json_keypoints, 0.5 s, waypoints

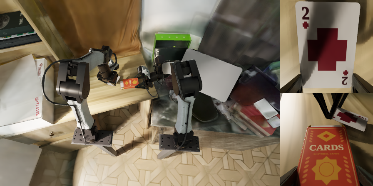R 331 18 48, -16 90 -41, 99 16 -4, 62. L 325 176 36, -2 -10 -100, -28 -96 10, 55. Camera -153 -23 848, 46 2 -89, 6 -100 1
{"right": {"points": [350.4, -89.6, 96.2, 290.6, 11.9, 49.0, 371.8, 25.0, 46.0]}, "left": {"points": [327.1, 188.0, 155.6, 314.2, 140.7, 39.9, 334.9, 212.1, 32.5]}}

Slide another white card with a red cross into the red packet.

{"right": {"points": [350.2, -89.7, 96.1, 301.4, 13.6, 48.5, 360.6, 23.1, 46.3]}, "left": {"points": [299.1, 214.4, 180.2, 286.4, 165.2, 66.0, 334.0, 216.6, 60.1]}}
